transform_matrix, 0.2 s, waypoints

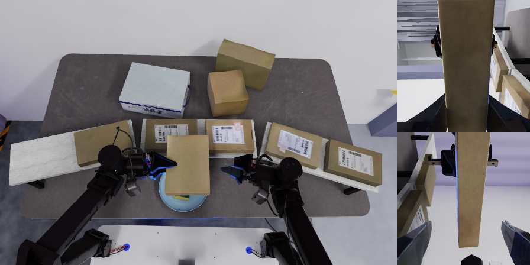R 231 -116 281, 19 98 1, -1 -1 100, 75. L 228 44 281, 1 -100 0, 0 0 -100, 32. Camera -13 0 1041, 42 -4 -91, 0 -100 4
right matrix: -0.982 -0.011 0.190 0.231 0.190 -0.006 0.982 -0.116 -0.010 1.000 0.008 0.281; gripper: 0.075
left matrix: -1.000 0.004 0.011 0.228 -0.011 -0.002 -1.000 0.044 -0.004 -1.000 0.002 0.281; gripper: 0.032

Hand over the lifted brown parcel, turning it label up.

right matrix: -0.983 -0.011 0.183 0.231 0.183 -0.004 0.983 -0.111 -0.010 1.000 0.006 0.282; gripper: 0.074
left matrix: -1.000 0.006 0.017 0.229 -0.017 -0.003 -1.000 0.044 -0.006 -1.000 0.003 0.281; gripper: 0.020
